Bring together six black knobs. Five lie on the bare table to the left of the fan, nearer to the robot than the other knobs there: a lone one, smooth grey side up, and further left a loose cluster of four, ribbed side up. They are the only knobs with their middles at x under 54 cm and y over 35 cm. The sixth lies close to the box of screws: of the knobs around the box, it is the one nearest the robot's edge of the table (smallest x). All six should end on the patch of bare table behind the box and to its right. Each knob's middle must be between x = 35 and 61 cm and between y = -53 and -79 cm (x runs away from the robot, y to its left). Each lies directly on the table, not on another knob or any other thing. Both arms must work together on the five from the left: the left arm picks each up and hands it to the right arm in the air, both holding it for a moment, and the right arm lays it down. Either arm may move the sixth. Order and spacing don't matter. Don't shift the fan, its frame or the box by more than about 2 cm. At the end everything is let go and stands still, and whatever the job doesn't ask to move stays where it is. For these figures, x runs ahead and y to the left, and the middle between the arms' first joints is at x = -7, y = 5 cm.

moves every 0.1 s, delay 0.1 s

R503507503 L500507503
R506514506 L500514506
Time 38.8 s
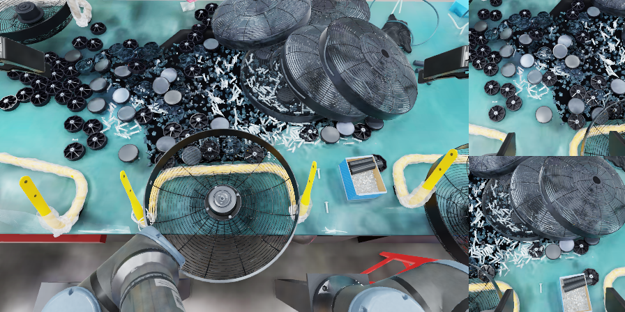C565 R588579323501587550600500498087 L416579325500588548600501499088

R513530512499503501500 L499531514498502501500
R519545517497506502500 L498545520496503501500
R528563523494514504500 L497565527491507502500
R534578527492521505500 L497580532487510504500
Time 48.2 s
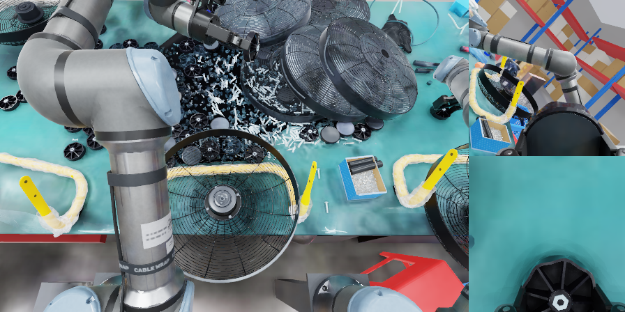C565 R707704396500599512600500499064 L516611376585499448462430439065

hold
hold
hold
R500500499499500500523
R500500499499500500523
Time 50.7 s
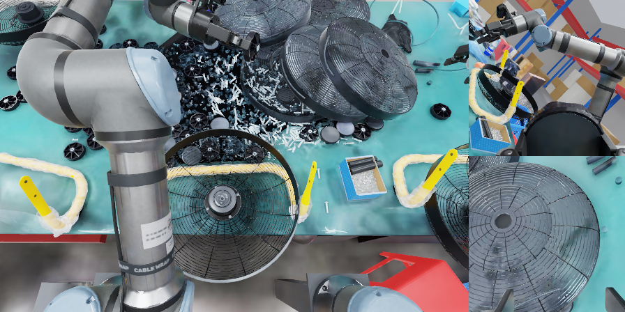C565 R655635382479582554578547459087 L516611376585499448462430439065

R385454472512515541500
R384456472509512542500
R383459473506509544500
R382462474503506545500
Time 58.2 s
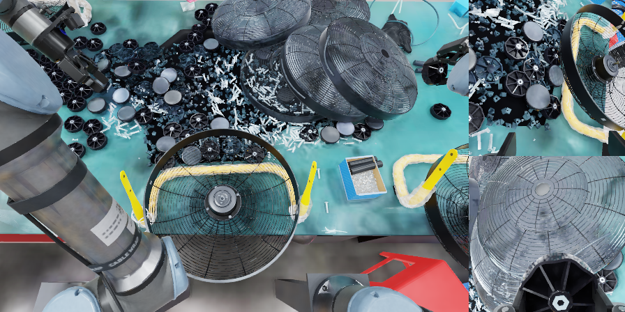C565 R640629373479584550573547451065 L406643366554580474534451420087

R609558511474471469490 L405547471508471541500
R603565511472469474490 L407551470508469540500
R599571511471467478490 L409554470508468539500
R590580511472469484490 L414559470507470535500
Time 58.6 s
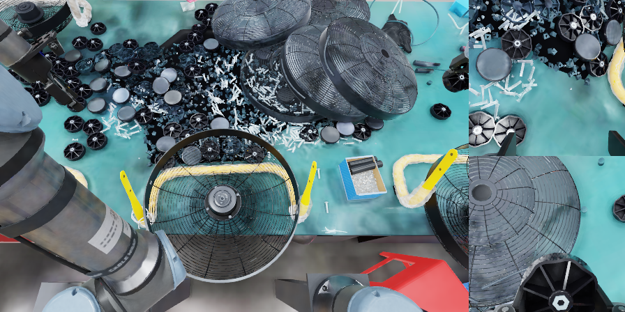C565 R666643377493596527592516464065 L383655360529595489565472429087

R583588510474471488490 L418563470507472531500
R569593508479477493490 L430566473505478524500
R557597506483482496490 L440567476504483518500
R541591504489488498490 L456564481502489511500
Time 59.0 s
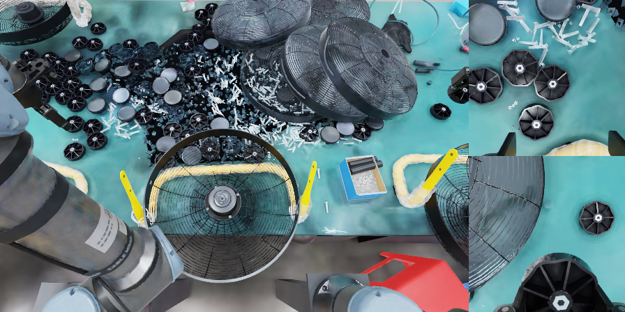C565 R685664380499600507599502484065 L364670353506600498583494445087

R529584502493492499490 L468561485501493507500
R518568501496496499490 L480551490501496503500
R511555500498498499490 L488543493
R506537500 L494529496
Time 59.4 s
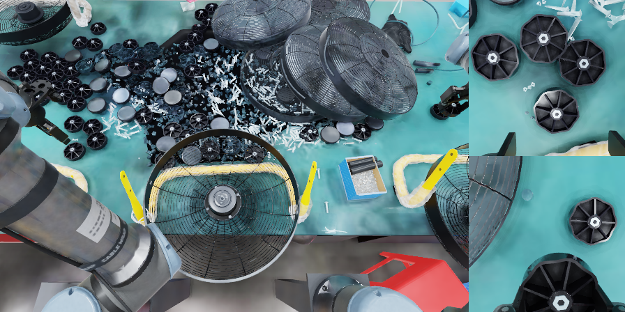C565 R692683381500600501600500491065 L357684350500600500586500450087

R504523499 L497519497
R502513498 L499511498
R501507498 L500506499
R501503498 L500504499
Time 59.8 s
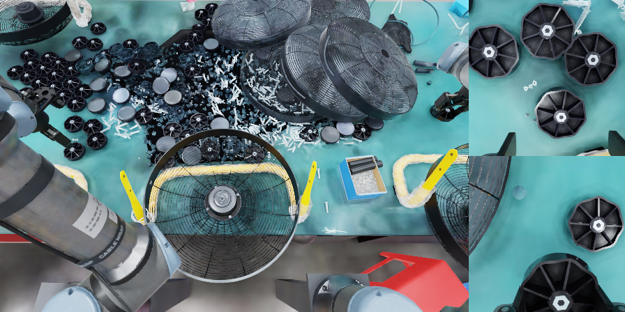C565 R692689381500600501600500491065 L356688349500600500587500450087

R500502498 L501503499
R500501498 L501502499
hold
hold
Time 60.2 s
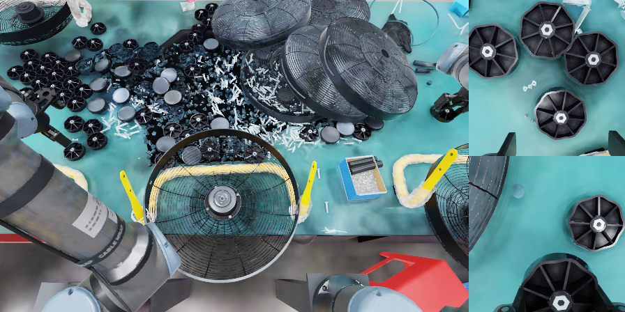C565 R692689381500600500600500491065 L356688349500600500587500450087

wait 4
R500506502 L500507499
R500514503 L501515499
R500527504 L501529498
R499540504 L501540498
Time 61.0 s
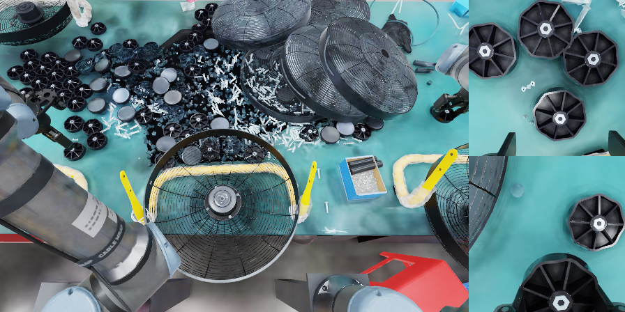C565 R693691381500600500600500491065 L356691349500600500587500450087

R499542503 L501542499
R498541503 L500540499
R498534502 L500533499
R498527501 L500526500
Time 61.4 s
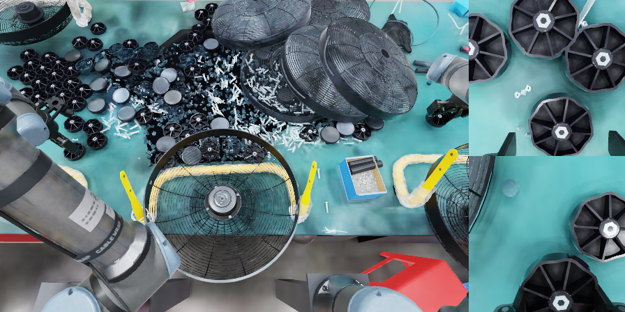C565 R693700382501600501600500491065 L356700349500600500587500450087

R498519501 L500517500
R499512501 L500510500
R499507501 L500506500
R499505500 L500503500
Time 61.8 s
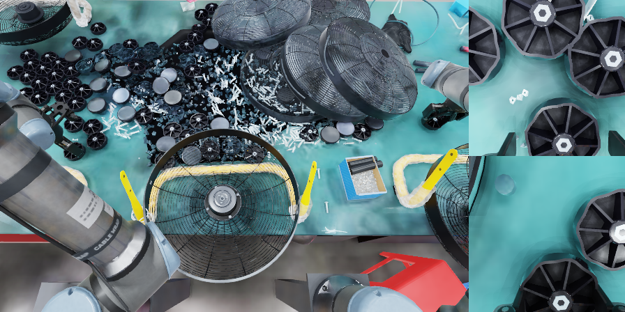C565 R693704382500600500600500491065 L356704349500600500587500450087

R499503501
R499502501
R499502501
hold
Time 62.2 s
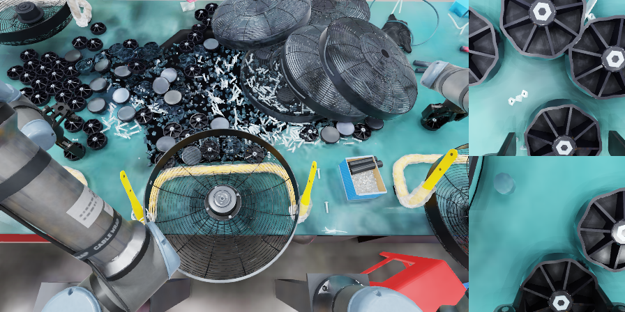C565 R693705382500600500600500491065 L356705349500600500587500450087

hold
hold
hold
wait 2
R500499499500499501522 L500499500500500500460
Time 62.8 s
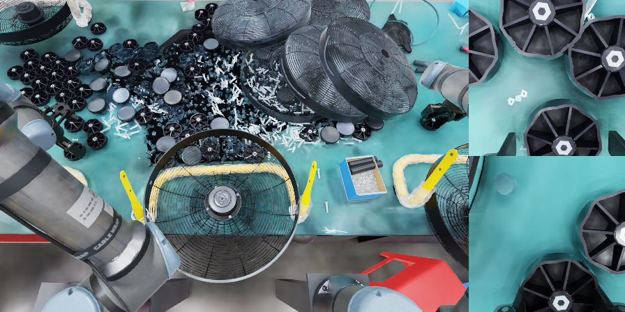C565 R692705382500600500600500491065 L356705348500600500587500450087

R500499499500499501522 L500500500500500500460
R500499499500500501522 L500500500500500500460
R500499499500500500522
R501499499500500500517 L500500500500500500460
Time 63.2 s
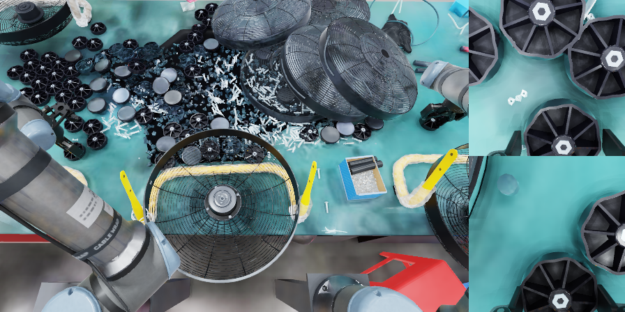C565 R692705382500600500600500492085 L356705348500600500587500450064

L500500500500500500460
L500500500500500500460
L500500500500500500460
R500489500 L500491500500500500460
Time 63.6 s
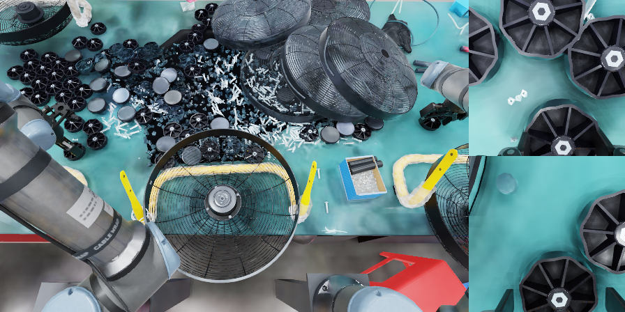C565 R692705382500600500600500492087 L356705348500600500587500450063

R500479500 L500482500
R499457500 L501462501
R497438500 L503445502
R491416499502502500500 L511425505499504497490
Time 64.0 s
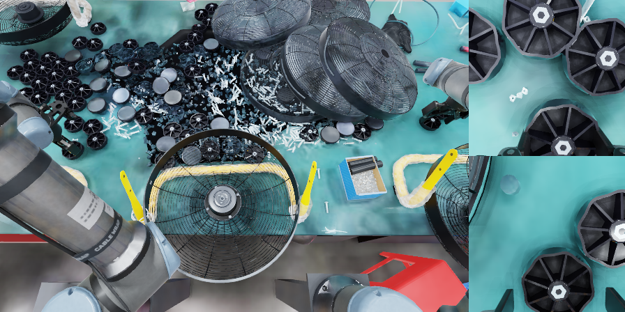C565 R692699381500600500600500492087 L356699348500600500587499450062

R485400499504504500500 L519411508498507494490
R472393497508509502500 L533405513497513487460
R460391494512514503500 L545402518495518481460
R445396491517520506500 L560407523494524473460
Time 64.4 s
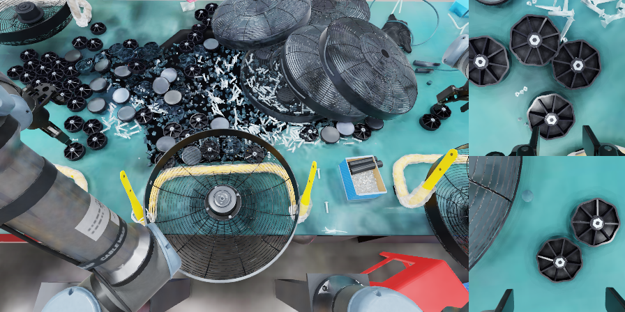C565 R688675381499600504599501487087 L362678351507600497583493444030

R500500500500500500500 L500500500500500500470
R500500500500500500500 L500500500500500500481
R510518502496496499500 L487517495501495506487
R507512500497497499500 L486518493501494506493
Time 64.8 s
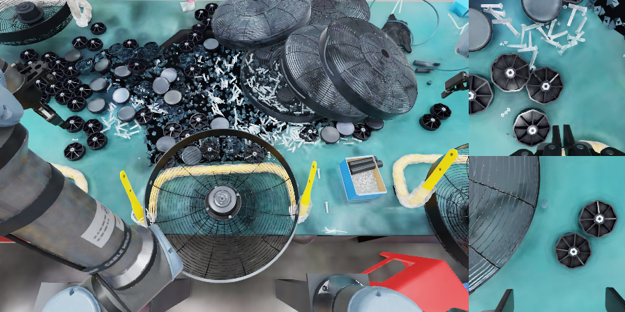C565 R685667380498600509598503482087 L367670354515599495577485438002

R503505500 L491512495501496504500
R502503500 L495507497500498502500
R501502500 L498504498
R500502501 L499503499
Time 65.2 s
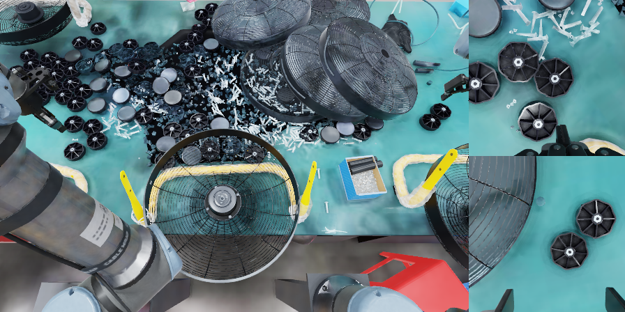C565 R685668380499600507599503483087 L365672352512599496579488440000

L500502499
hold
hold
hold
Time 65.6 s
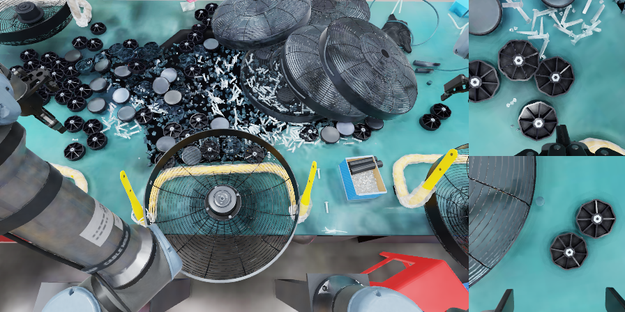C565 R685669380499600507599503483087 L365673352512599495579488440000

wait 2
L500499501500500500540
L500499501500500500540
L497503500501500500540
L494507498501500501540
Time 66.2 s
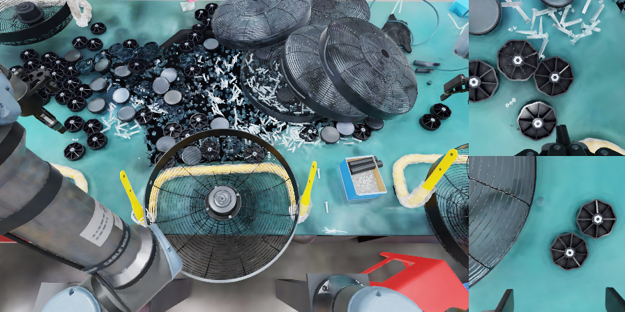C565 R685669380499600507599503483087 L365673352512599495579487441009

L488516495501499503540
L483525492502498505540
L477538489503496508540
L473549487503495511540
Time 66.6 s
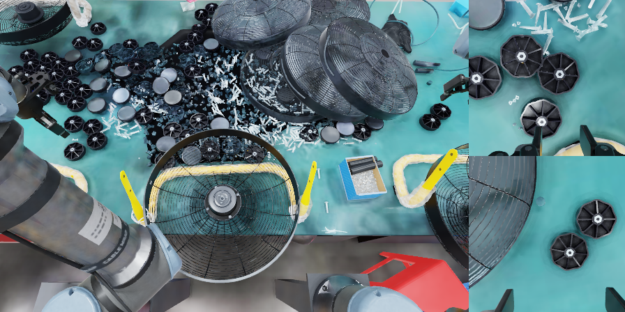C565 R685669380499600507599503483087 L362677351509599497580490441044

L474558487504495512540
L476564488503494512531
L481561491503496509517
L486557493502497506508
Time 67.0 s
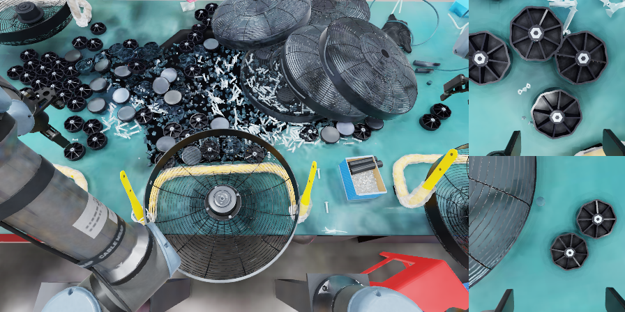C565 R685669380499600507599503483087 L356691348500600500583500445082

L491548495501498504505
L495541497
L497532498
L498526499
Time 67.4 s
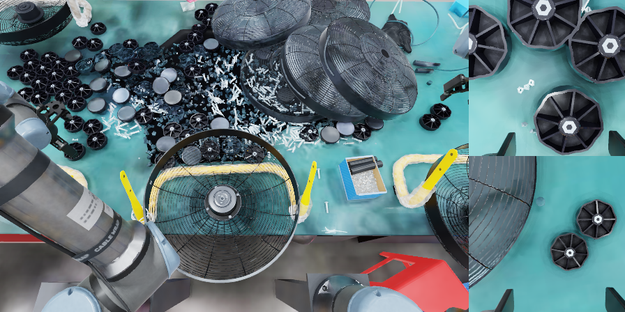C565 R685669380499600507599503483087 L353702347497600500584503446087

L499520499
L499516499
L500511499
L500507499
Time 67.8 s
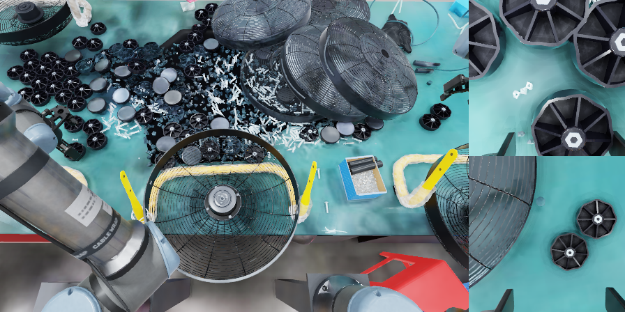C565 R685669380499600507599503483087 L353707347497600500584503446087

L500504499
L500502499
hold
hold
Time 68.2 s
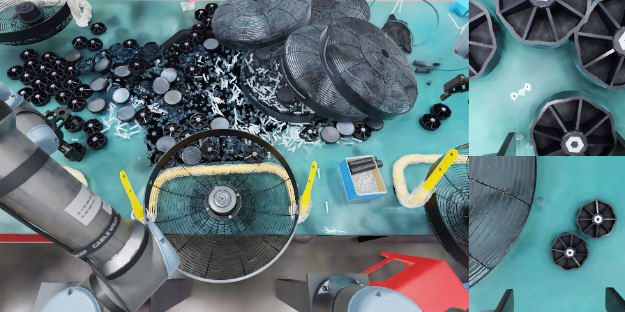C565 R685669380499600507599503483087 L353708347496600500584503446087

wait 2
L504496502500502498500
L507493504500503497500
L510491505499504496500
L510488506500504497500
L508490506500503498500
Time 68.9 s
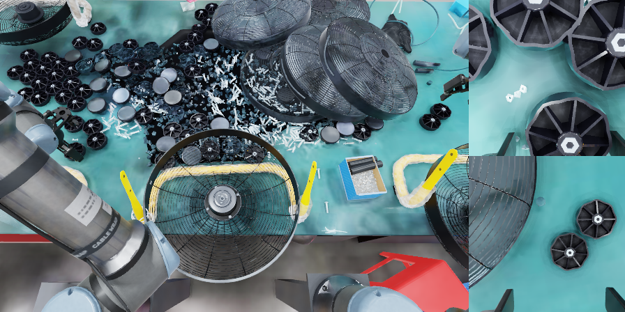C565 R685669380499600507599503483087 L355707347499600500583501444087

L506493504
L503495503
L501496503
L501497502
